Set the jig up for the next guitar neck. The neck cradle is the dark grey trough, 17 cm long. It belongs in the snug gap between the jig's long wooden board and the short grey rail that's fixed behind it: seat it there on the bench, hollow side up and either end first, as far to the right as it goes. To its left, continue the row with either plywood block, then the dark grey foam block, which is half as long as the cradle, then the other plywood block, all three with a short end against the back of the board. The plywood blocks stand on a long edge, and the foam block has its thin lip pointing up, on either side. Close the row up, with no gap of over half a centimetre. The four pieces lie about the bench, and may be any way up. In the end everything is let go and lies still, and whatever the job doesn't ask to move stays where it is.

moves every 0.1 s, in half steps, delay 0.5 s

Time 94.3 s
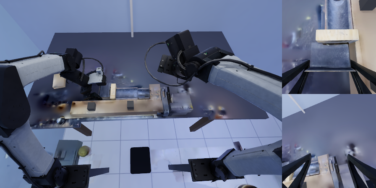C561 R536609342501579562596517477091 L455642333555584499502498400097

L499506494480500500500
L499508492480500500500
L499508492478502500500
L499510492478502500500
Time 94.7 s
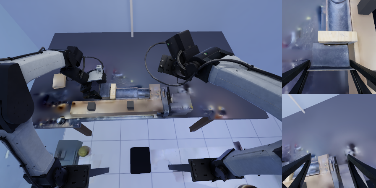C561 R536609342501579562596517477091 L455642333555583494502491400097

L499508492478502500500
L498508490478500500500
L498508490478500500500
L498508490478500500500
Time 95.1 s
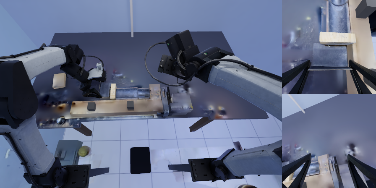C561 R536609342501579562596517477091 L455640334555583489502485401097

L498508490476500500500
L498508490476500500500
L498508488476500500500
L499508484476500500500
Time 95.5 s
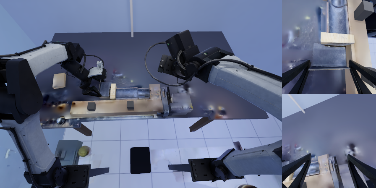C561 R536609342501579562596517477091 L455640335555582483502479402097

L498508480476500500500
L499508472480502500500
L500510465484502501500
L499512462486502501500
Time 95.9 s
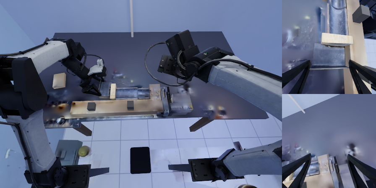C561 R536609342501579562596517477091 L455639335555580478502472404097

L500512457488500500500
L499502464
L501492473
L500490478
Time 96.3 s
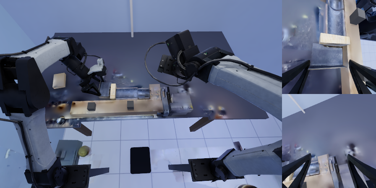C561 R536609342501579562596517477091 L455638334556579473502466406097

L500492480
L500494480492502501500
L499494486490502502500
L501494492490502502500
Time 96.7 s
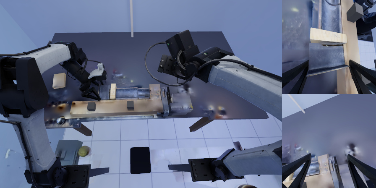C561 R536609342501579562596517477091 L455641329556578471502464407097

L500494498492502501500
L498496502490502502500
L498504500490502502500
L500510498490502502500
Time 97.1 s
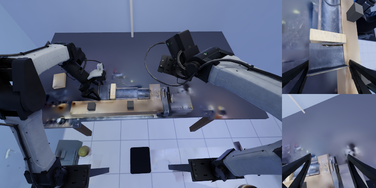C561 R536609342501579562596517477091 L455640329556578472502465406097

L499516492488502502500
L498516490490500502500
L499516492490500502500
L499514492490502502500
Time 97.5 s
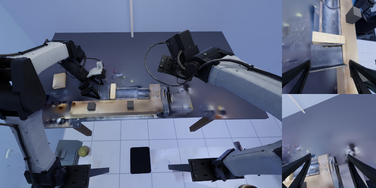C561 R536609342501579562596517477091 L455638330556578473502466406097

L499514492490502502500
L499514492490500502500
L499514494492500501500
L499516494492502501500
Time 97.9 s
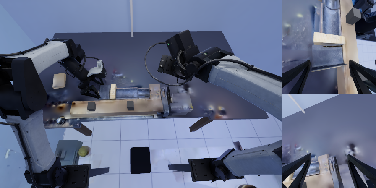C561 R536609342501579562596517477091 L455638331556578472502465406097

L499516494492502501500
L499514494492500501500
L499514494492500501500
L499516494492500501500
L499516494492500501500
L499514494492500501500
L499516494492502501500
L499516494492502501500
L499514494492500501500
L499514494492500501500
L499516494492500501500
L499516494492500501500
L499516494492500501500
L499516494492500501500
L499514494492500501500
L499514494492500501500
L499512494492500501500
L499506494494500501500
L499504496
L499504496
L494486499
L488466502
L481448508500498502500
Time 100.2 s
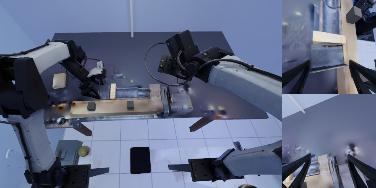C561 R536609342501579562596517477091 L455639330556578471502464407097

L476438504504496501500
L470444514510496508500
L467442531519498513500
L455444553527500525500
L442454562529500537500
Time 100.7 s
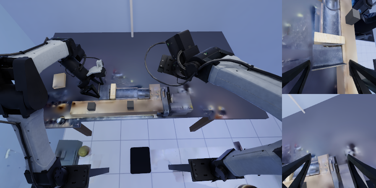C561 R536609342501579562596517477091 L454636331556578472502464407097

L432470560525498546500
L425486555518494554500
L420502550513492557500
L417514548509490557500
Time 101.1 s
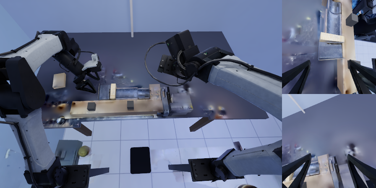C561 R536609342501579562596517477091 L451630336556580477506469405097

L415520544507490560500
L414518542507488560500
L413516537505488562500
L412514531503488562500
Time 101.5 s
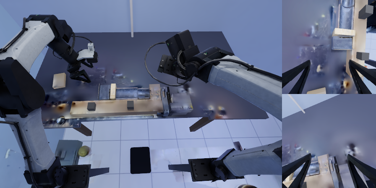C561 R536609342501579562596517477091 L443623346540591492510487401097

L409516523502488563500
L410518517498488564500
L408520507496490564500
L409520503494490564500
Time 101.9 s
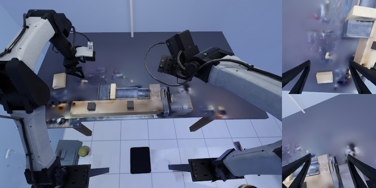C561 R536609342501579562596517477091 L433626354517599499516496401097

L409524491487494563500
L412528488484494558500
L428528487484496548500
L439528487487496537500
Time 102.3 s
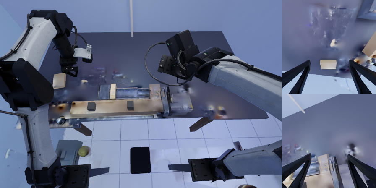C561 R536609342501579562596517477091 L421629357491600499520501402097

L447522488489498530500
L450520493493498526500
L453520499494498523500
L460516501498500521500
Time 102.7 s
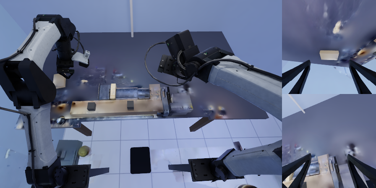C561 R536609342501579562596517477091 L411633356468595494522501402097

L468520504497500517500
L472520503499500514500
L473516509500502512500
L473518507500502512500
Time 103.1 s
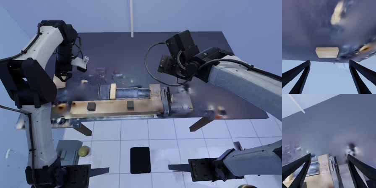C561 R536609342501579562596517477091 L406636353459590488523498403097

L475516507500502512500
L479512506500502512500
L481506506500502512500
L483502505500502512500
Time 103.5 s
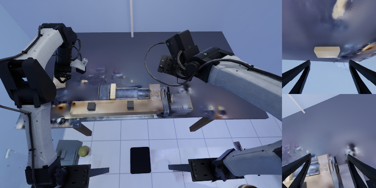C561 R536609342501579562596517477091 L403639353456589487524497403097

L482502503500502510500
L484502503500500510500
L484502503500500510500
L484500503500500510500
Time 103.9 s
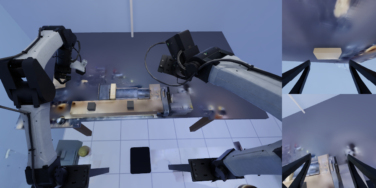C561 R536609342501579562596517477091 L402641353456589487523497403097

L484500503500500510500
L484500503500500510500
L484500503500500510500
L484500503500500510500
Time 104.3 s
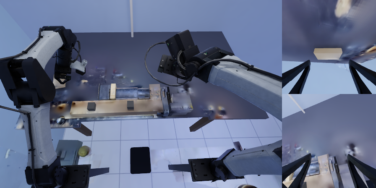C561 R536609342501579562596517477091 L402641353456589487523497403097

L486500503500500510500
L490502502499500508500
L494504503
L496504503
L498504502
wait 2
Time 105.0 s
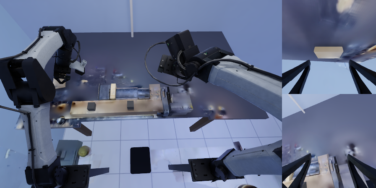C561 R536609342501579562596517477091 L400641354453587487523498403097

hold
L494510501
L490520502
L487528498500502500500
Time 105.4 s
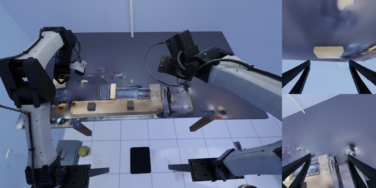C561 R536609342501579562596517477091 L400641354452587487523498403097

L485530497
L490520500
L493510505
L495506507
L496512501
L496508499
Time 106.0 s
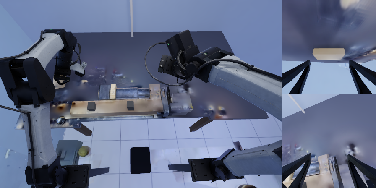C561 R536609342501579562596517477091 L398645353452586486523498403097

L494506499
L494504503
L494506501
L496504501
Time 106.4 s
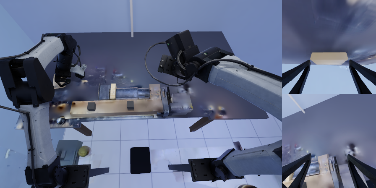C561 R536609342501579562596517477091 L397648353452587487523498403097

hold
hold
L500496498
L499498496
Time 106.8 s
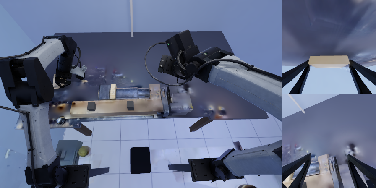C561 R536609342501579562596517477091 L397650353452587487523498403097

L499496496
L500494498
L500492500
L498492500
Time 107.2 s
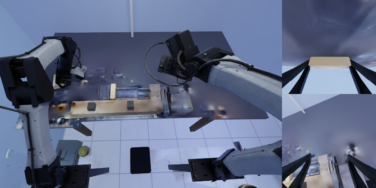C561 R536609342501579562596517477091 L396651353452587487523499403097

L498492500
L500492500
L498492500
L500492500
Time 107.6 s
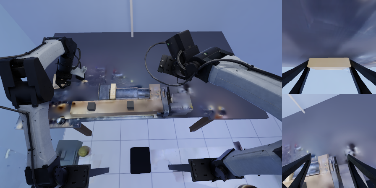C561 R536609342501579562596517477091 L396651353452587487523498403097

L500492500
L500492500
L500492500
L500492500
L498492500
L500492500
L500492500
L500492500
L500492500
L500492500
L500492500
L500494500
L500492500500502500460
L500492500500502500460
L500492500500500500460
L500492500502500502460
L500492500502500502460
L500492500
L500492500
L500492500
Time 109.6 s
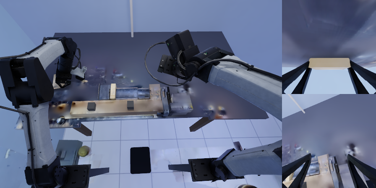C561 R536609342501579562596517477091 L396651353452587487522497402088

L500492500
L504472499501500496490
L506452499503500493490
L520438496505502481490
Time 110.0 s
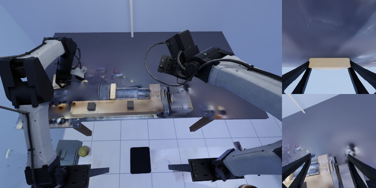C561 R536609342501579562596517477091 L396651353451586487522498402088

L529428495506502468490
L541430492508504456490
L549438489509506448490
L556454485508506444490
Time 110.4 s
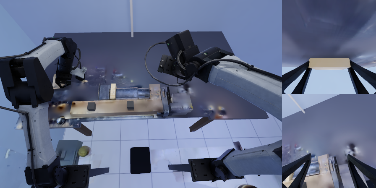C561 R536609342501579562596517477091 L396651352451586486522497402088

L562464484507508442490
L568472481505508440490
L569476479505510438490
L572476481505510438490
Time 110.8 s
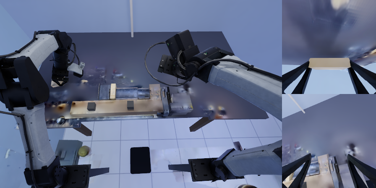C561 R536609342501579562596517477091 L399643352462592489521497402088

L572474481506508436490
L574472482506508436490
L576470482508508435490
L578470483508508435490
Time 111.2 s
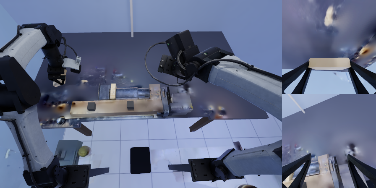C561 R536609342501579562596517477091 L405637349485599493518496402088

L578468483510508435490
L579468485510508435490
L579466485512508435490
L581466487512508433490
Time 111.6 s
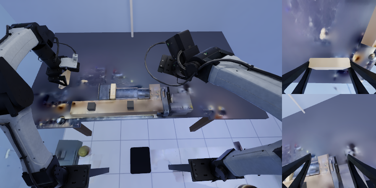C561 R536609342501579562596517477091 L412635346511599495514493401088

L581464489514506432490
L582464491516506432490
L580462491516506432490
L578462494516504434490
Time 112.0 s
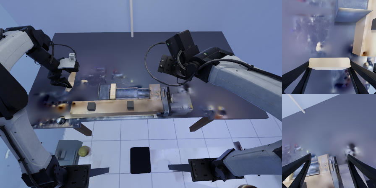C561 R536609342501579562596517477091 L420633342536593495509492401088

L576464494517502438490
L557466500515500450490
L551466503515500459490
L548466507515500463490
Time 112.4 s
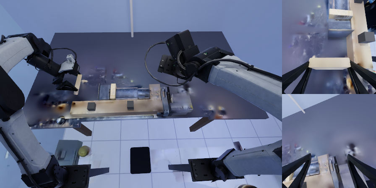C561 R536609342501579562596517477091 L429632338559580495504491401088

L543472504512498467490
L539476503511498472490
L538478505510498478490
L536476506510498480490
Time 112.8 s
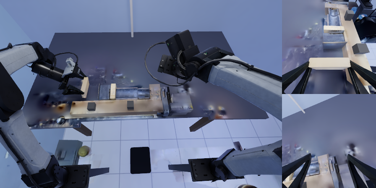C561 R536609342501579562596517477091 L436632334575566495500492400088

L532476508509498482490
L528478509507498482490
L526482507507498484490
L525486505505498485490
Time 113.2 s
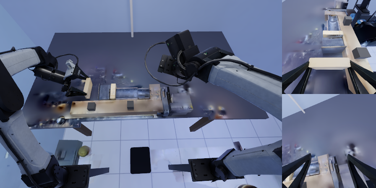C561 R536609342501579562596517477091 L439633333581559496500494400088

L525486505503496485490
L522480508505496485490
L520476510503496485490
L518472511503496485490
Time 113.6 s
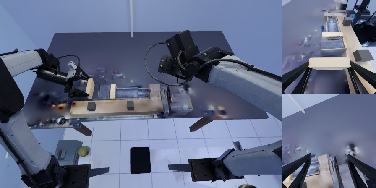C561 R536609342501579562596517477091 L442633333582557497499497400088

L518470511503496485490
L518470511503496485490
L518470509503496485490
L518470509503496485490
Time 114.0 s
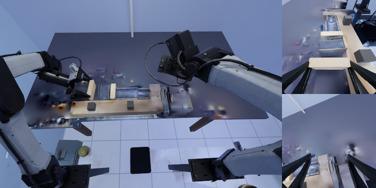C561 R536609342501579562596517477091 L442635332582557497498497400088

L518470509503496485490
L518472509501496486490
L518472509501496486490
L518472507501496486490
L518472507501496486490
L518472507501496486490
L518472507501496486490
L518472507501496486490
L518472507501496486490
L518474507501498486490
L513480506500498490490
L509486502501498492490
L505490503
